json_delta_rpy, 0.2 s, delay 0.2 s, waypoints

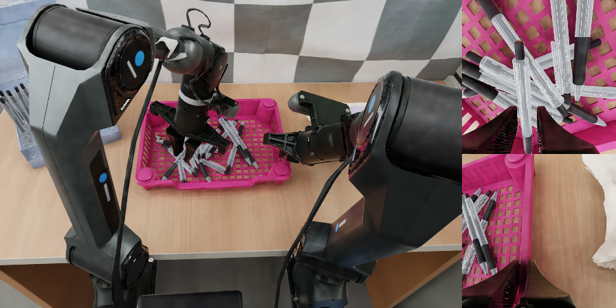R 239 -132 44, 50 34 -80, 4 -93 -37, 7. L 248 74 35, -9 22 -97, -51 -85 -14, 18. Camera -192 1 581, 62 -3 -78, -2 -100 2

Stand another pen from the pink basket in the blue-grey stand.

{"right": {"position": {"x": -2.0, "y": 0.1, "z": -2.0}, "rotation": {"roll": 0.2, "pitch": 1.0, "yaw": 0.2}, "grip": 0.01}, "left": {"position": {"x": -0.4, "y": 0.3, "z": 0.6}, "rotation": {"roll": -0.2, "pitch": -0.2, "yaw": 0.2}, "grip": 0.05}}
